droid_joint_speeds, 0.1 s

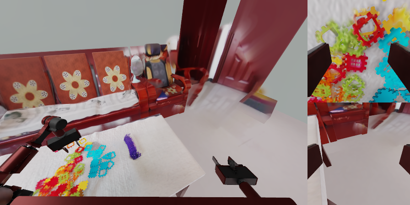R joints 70 -73 -80 -115 22 29 -2, 416 -425 127, 92 -1 -39, -1 -100 0, 92. L joints -108 -61 104 -98 -32 105 -58, 514 588 85, 5 1 -100, 67 -74 2, 66. Torso joints 438. Base. Camera 88 0 793, 81 0 -58, 0 -100 0

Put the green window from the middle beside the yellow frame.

[0.00, 0.00, 0.00, 0.00, 0.00, 0.00, 0.00, 0.00, 0.71, 0.19, -0.30, -0.89, -0.15, 0.24, 0.11, 0.28, 0.000, 0.000, 0.000, 0.00]
